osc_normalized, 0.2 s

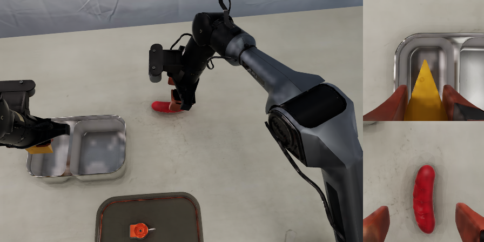R 436 -39 76, 3 34 -94, 100 -8 0, 67. L 337 256 113, 34 -1 -94, -6 -100 -1, 35. Camera -12 -3 729, 49 -6 -87, -12 -99 0

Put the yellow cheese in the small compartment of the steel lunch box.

[0.005, 0.021, -0.065, 0.001, 0.001, -0.014, -0.21, 0.004, -0.001, -0.066, 0.000, 0.000, 0.000, 0.62]
